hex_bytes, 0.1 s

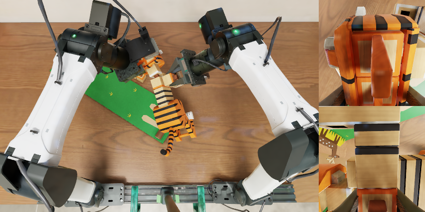R 38 542 273, -72 69 -8, 30 20 -93, 31. L -62 528 314, 41 85 33, 41 15 -90, 51. Camera 784, 0 95 33, 100 0 0

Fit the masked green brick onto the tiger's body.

8007EF7E981080C7FBFFF7F37EA7F28187F17F9E1B
